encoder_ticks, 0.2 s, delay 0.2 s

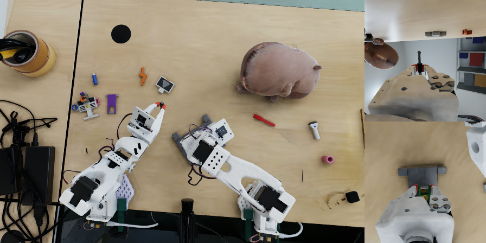R joints -63 0 3 76 -22, 120 -4 48, 7 8 -99, 82 56 11, 22. L joints 26 -13 83 -59 92, 207 87 65, 86 -48 -20, 49 87 3, 8. Camera 101 17 669, 12 1 -99, 7 -100 0
1331,2050,2087,2908,1800,22,2349,1895,2995,1372,3097,8

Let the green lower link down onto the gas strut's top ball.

1339,2047,2053,2947,1807,19,2364,2170,2961,1015,3108,1
